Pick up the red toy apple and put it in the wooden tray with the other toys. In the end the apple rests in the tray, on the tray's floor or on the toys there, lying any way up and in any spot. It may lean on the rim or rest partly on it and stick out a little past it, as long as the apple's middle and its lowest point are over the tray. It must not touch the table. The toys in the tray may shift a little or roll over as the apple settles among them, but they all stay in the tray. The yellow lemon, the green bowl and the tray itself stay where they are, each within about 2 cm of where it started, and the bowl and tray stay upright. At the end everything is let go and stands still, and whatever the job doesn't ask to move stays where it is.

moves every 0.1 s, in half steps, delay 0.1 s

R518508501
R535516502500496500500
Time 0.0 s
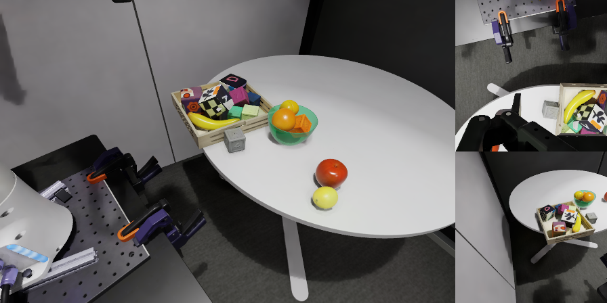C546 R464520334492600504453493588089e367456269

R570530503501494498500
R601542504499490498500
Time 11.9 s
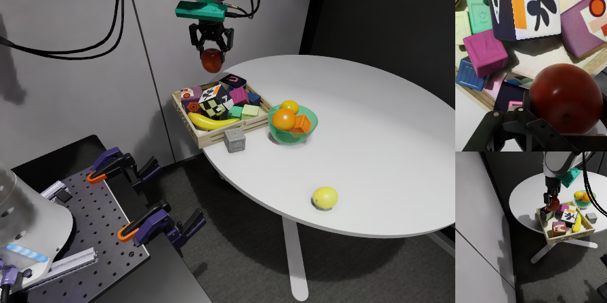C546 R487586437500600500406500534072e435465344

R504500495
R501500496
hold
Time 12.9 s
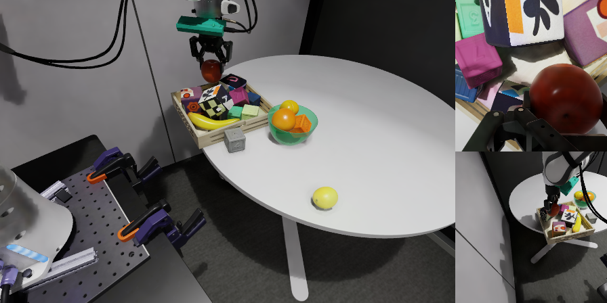C546 R486599436499600499406500534072e438471348

R505596506
R506582508
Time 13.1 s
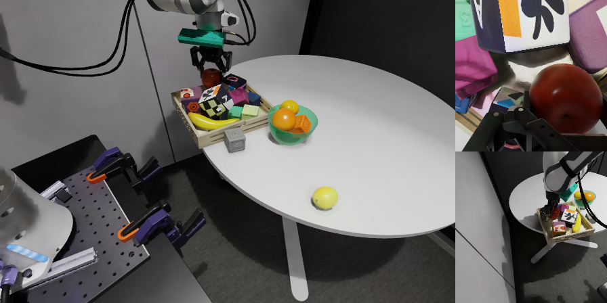C546 R486606436499600499406500534072e439474351

R506572508
R505554510
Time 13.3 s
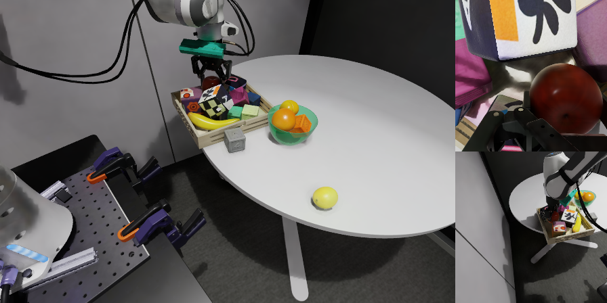C546 R486613436499600499406500534072e440477353

R506540508
R506524508
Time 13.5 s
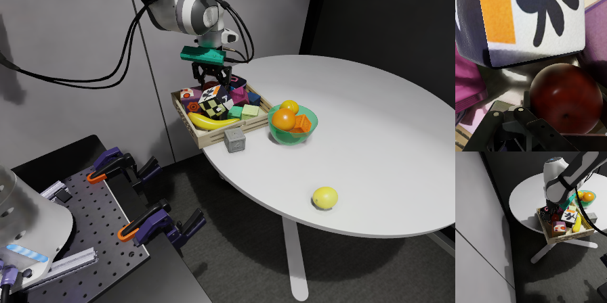C546 R486617436499600499406500534072e441480354

R506516508
R506506508
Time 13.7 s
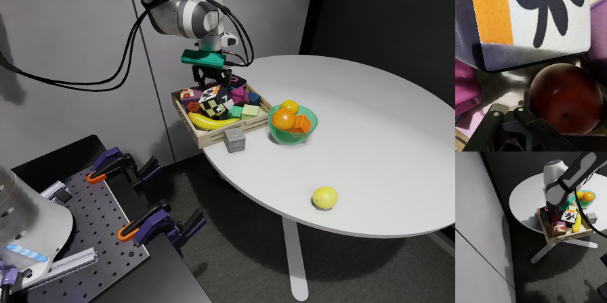C546 R486618436499600499406500534072e442481355

R505502506
R505500506
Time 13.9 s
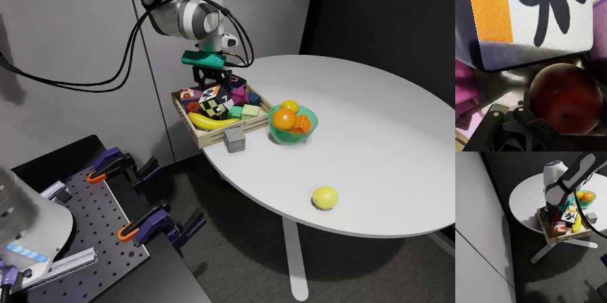C546 R486619437499600499406500534072e442481355

R505500504
R503500503
R503500503
R503500503
R503500503
R503500503
hold
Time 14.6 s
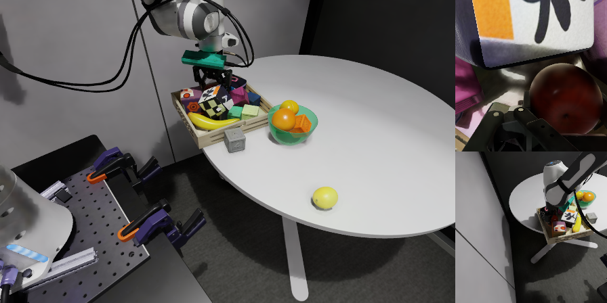C546 R487618437499600499406500534072e442481355

hold
hold
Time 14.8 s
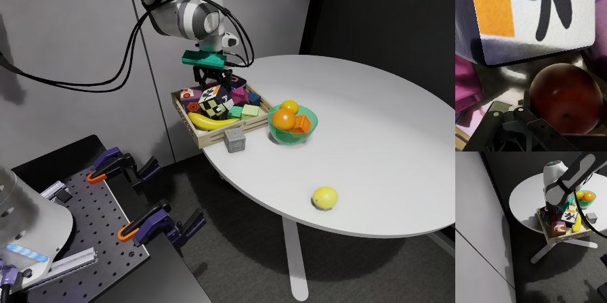C546 R487618437500600500406500534072e442481355

hold
R499500498500502500518
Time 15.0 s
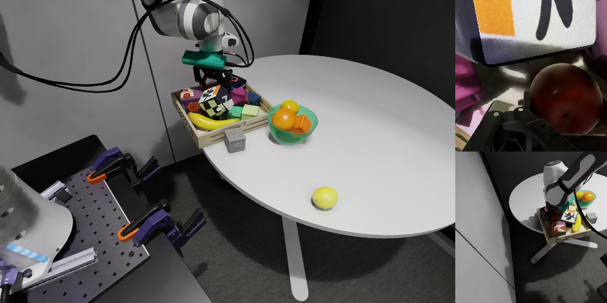C546 R487619437500600500406500534072e442481355

R499500498500502500518
R499496498500500500518
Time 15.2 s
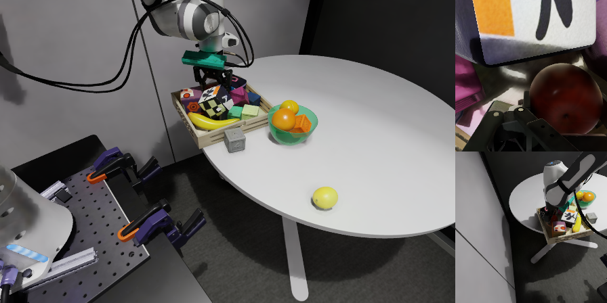C546 R487619437500600500406500535077e442482355

R499494498500500500512
R499480498
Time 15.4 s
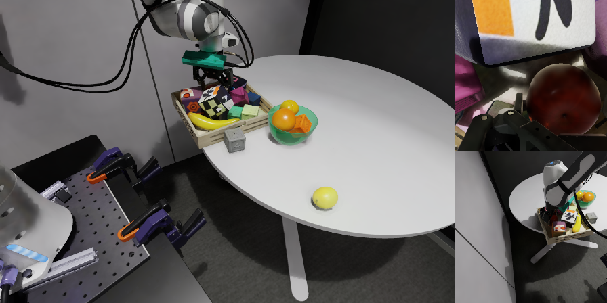C546 R487618438500600500406500535089e442482355

R499464498
R499434498
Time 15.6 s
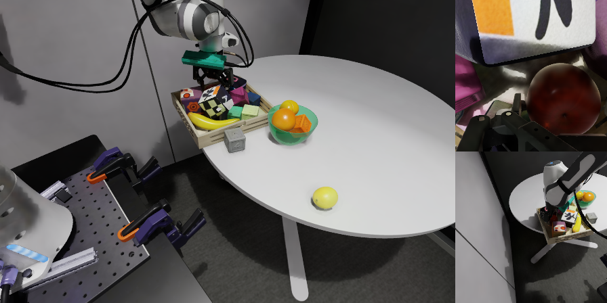C546 R487618438500600500406500535089e442481355

R497408495
R495382490
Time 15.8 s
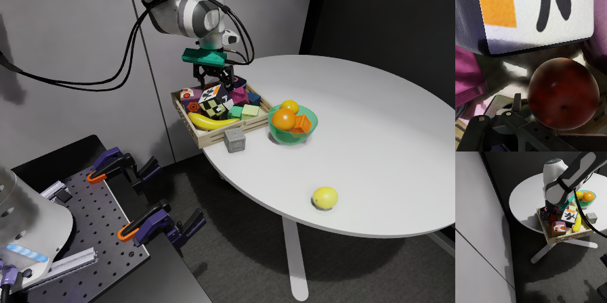C546 R488614439501600502406501535089e441479354

R488366482
R484366477494500505500
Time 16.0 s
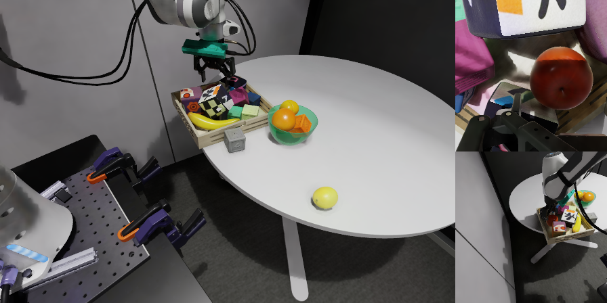C546 R489606441502600502406501535089e440476352

R481372472494500505500
R480398469494500505500
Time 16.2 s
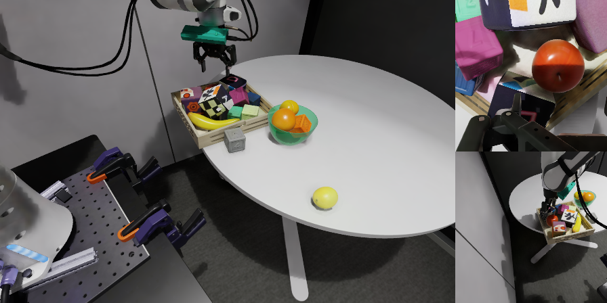C546 R490596441502600502406501535089e438471349

R478420469494500507500
R477452471494500507500
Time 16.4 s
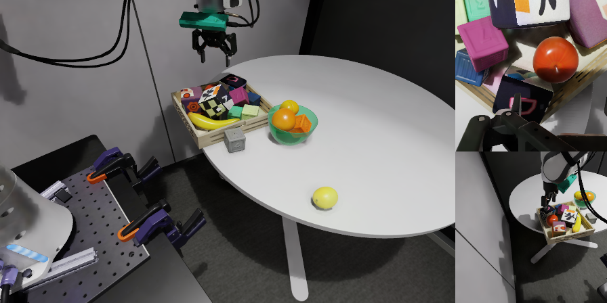C546 R489589441503600502406502535089e436468347

R479474473496500507500
R480488476496500507500
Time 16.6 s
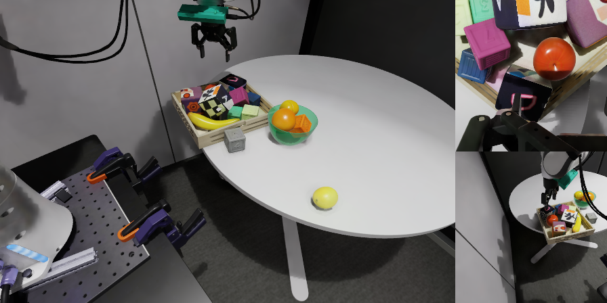C546 R489587440503600502406502535089e436467346

R480492476496500507500
R481492478496500507500
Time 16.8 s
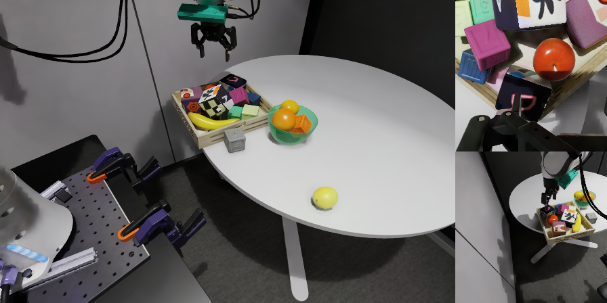C546 R489587440502600501406502535089e436467346

R481490478496500507500
R481490480496500505500
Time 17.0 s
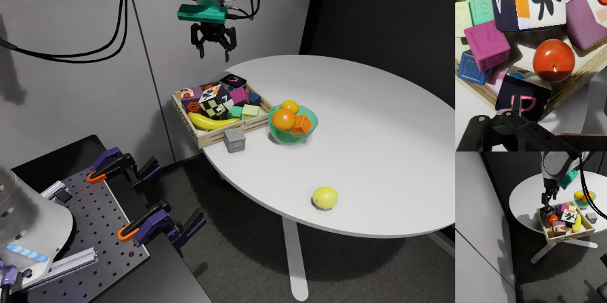C546 R489588439502600501406502535089e436467346

R483490480496500505500
R483488480496500505500
R483488480496500505500
R483488480496500505500
R483488480496500505500
R483488480496500505500
R484488483496500505500
R487490488
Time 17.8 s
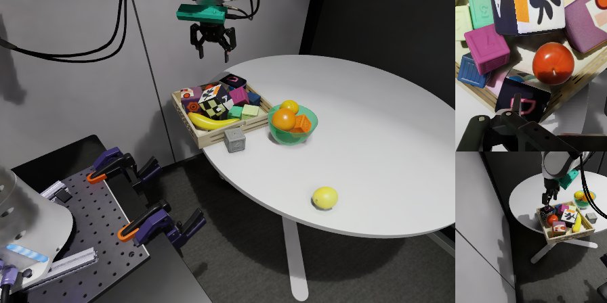C546 R488587438502600500406502535089e435466345

R490492493
R493496496
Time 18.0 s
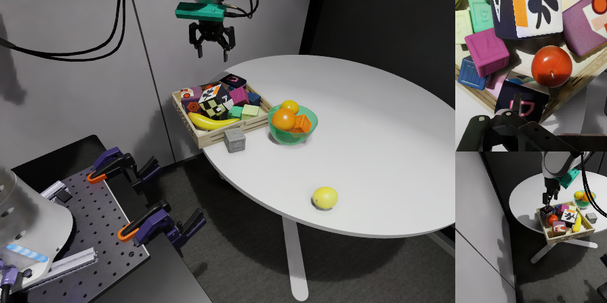C546 R488586438501600499406501535089e435466345

R495500496
R495500496
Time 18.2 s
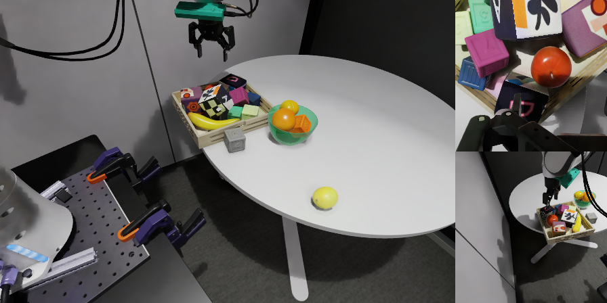C546 R487586437501600499406501535089e435466344

R496500499
hold
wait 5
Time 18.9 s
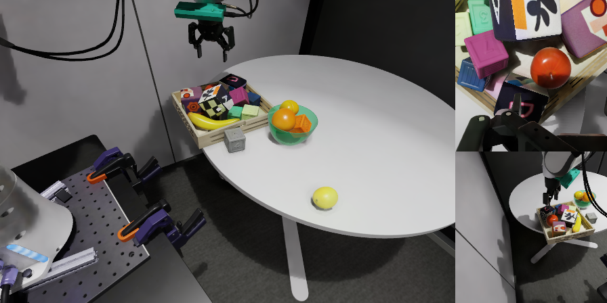C546 R487586437501600499406501535089e435466344

hold
hold
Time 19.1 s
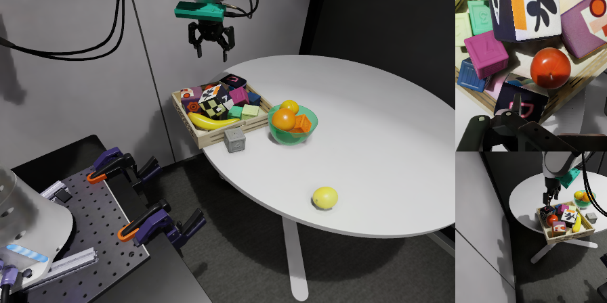C546 R487586437500600499406501535089e435466344

hold
hold
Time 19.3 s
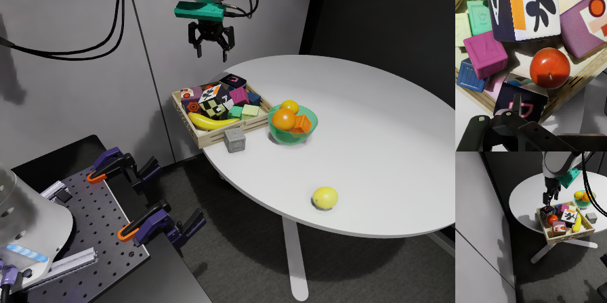C546 R487586437500600499406500535089e435465344

hold
hold
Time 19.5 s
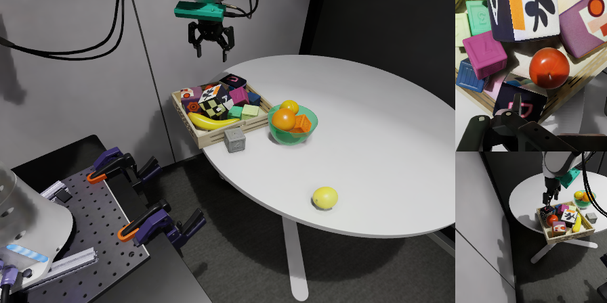C546 R487586437500600499406500535089e435465344

hold
hold
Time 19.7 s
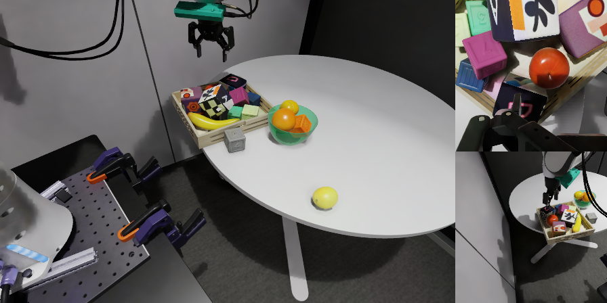C546 R487586437500600499406500535089e435465344

hold
hold
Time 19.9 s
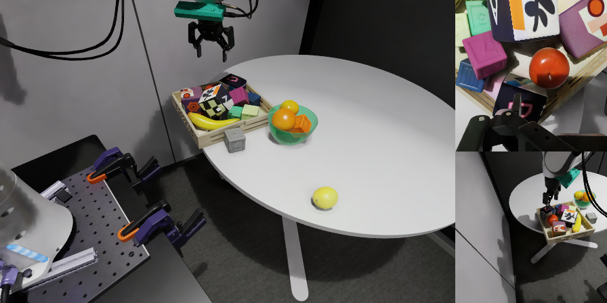C546 R487586437500600499406500535089e435465344

hold
hold
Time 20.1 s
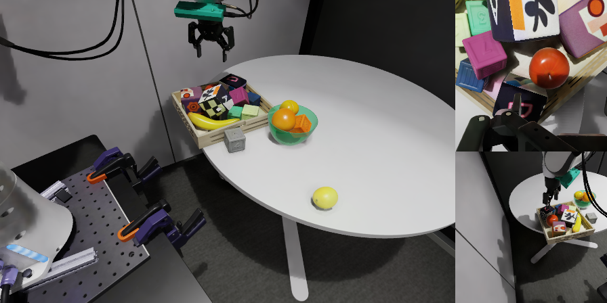C546 R487586437500600500406500535089e435465344

hold
hold
